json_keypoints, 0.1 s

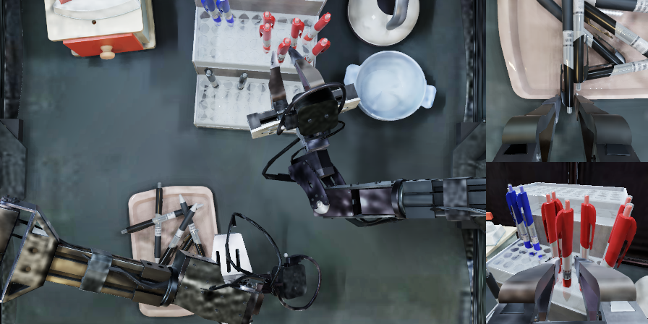R 163 -60 189, 95 28 -14, 29 -96 1, 16. L -167 30 24, -1 12 -99, 99 10 0, 13. Camera 1 1 852, 2 -1 -100, 1 -100 1
{"right": {"points": [49.4, -94.4, 205.7, 158.0, -43.1, 189.1, 168.3, -77.4, 189.3]}, "left": {"points": [-166.1, 15.3, 143.1, -150.9, 31.7, 24.0, -183.6, 28.3, 23.9]}}

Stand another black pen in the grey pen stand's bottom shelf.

{"right": {"points": [43.0, -95.6, 206.2, 150.5, -40.4, 189.2, 163.2, -82.5, 189.5]}, "left": {"points": [-166.1, 15.3, 143.1, -157.3, 31.0, 24.0, -177.2, 29.0, 24.0]}}
